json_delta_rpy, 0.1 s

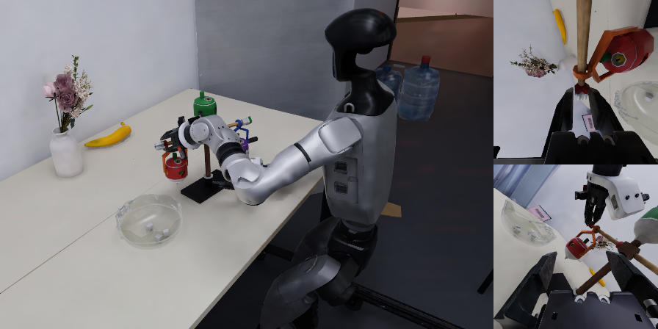R 318 113 110, 72 65 25, 31 -62 72, 76. L 420 191 189, 87 -2 -49, -47 24 -85, 21. Camera -264 889 718, 46 -72 -52, -84 -54 0

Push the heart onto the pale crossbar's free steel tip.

{"right": {"grip": 0.89}, "left": {"position": {"x": 0.2, "y": 0.3, "z": -0.1}, "grip": 0.07}}
